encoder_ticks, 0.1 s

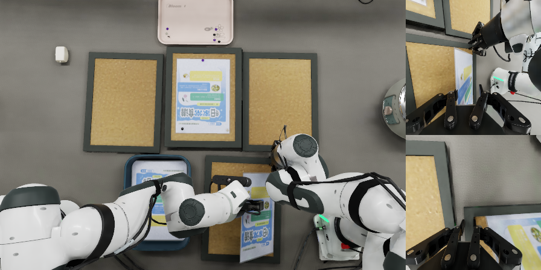R joints 72 5 -23 -164 31 164 114, 221 -274 24, -11 5 -99, -99 6 11, 26. L joints -64 23 -20 -125 -8 181 -70, 76 -173 163, -3 -57 -82, -3 -82 57, 55. Camera 209 -1 1267, 9 0 -100, 0 -100 0
2872,2108,1789,186,2403,3917,3344,26,1321,2314,1820,627,1960,4110,1250,55

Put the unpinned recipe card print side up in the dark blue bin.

2872,2108,1789,186,2403,3917,3344,0,1338,2300,1809,621,1959,4104,1264,55
